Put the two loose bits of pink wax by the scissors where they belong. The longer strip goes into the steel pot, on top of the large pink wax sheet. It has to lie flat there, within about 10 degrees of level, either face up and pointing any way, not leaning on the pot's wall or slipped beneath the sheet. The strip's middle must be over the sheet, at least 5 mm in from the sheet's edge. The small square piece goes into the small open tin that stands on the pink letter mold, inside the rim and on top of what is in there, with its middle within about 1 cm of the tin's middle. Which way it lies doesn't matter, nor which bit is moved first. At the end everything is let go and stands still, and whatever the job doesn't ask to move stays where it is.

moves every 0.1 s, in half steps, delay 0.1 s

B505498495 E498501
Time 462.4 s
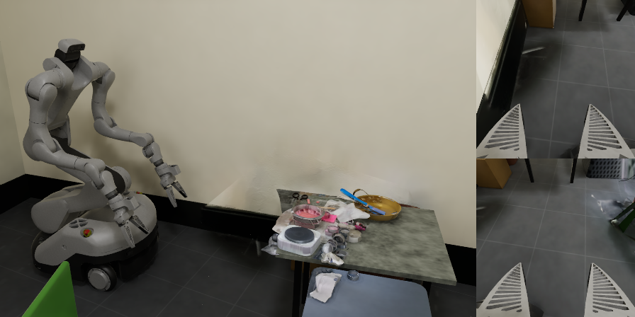C520 R383768692548586484468500405119e274662738 L419768797546587484466501406119e313662846 E500527

B509496496
B514495496
B518493496
B520492496
B520492496
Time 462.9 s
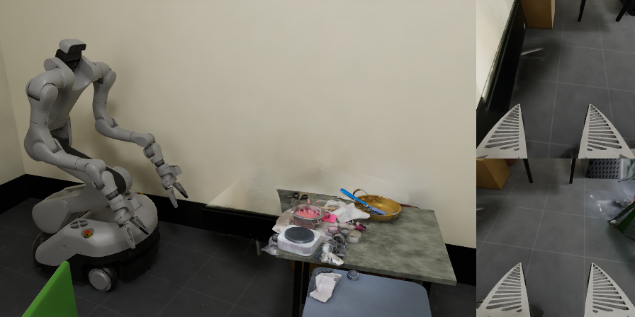C520 R384768690548586484468500405119e276662737 L421768795546587484466501406119e315662845 E500527

B521492496
B521492496
B521492496
B521491496
B521491496
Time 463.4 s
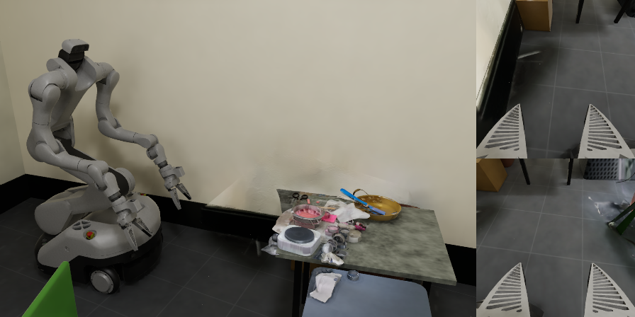C520 R388768685548586484467500406119e280662733 L426768790546587483465501406119e321662841 E500527

B521491496
B521491496
B521492496
B521492496
B521492496
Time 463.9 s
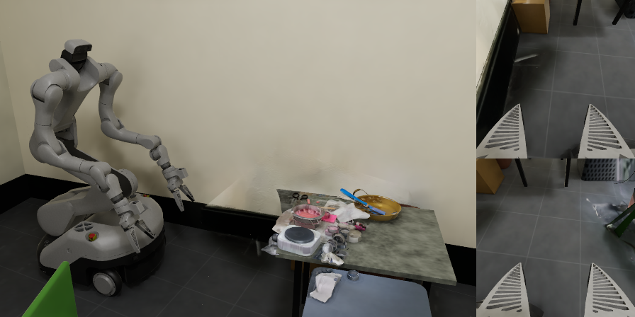C520 R392768680548586483466500406119e284662730 L431768784546587483464501407119e326662836 E500527

B520492496
B520491496
B520491496
B521491496
B521491496
